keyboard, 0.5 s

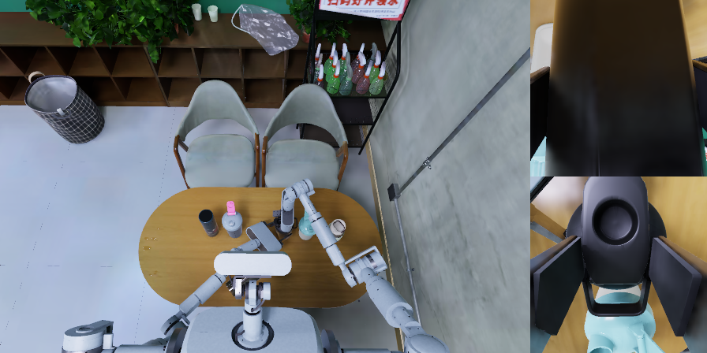R 93 1341 466, -1 100 0, 4 0 100, 47. L 90 1441 462, 69 51 52, -61 3 79, 81. Camera 1526, 0 89 46, 100 0 0

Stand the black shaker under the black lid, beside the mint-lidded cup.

R> d2 f3 s1 e55 x1 L> x41
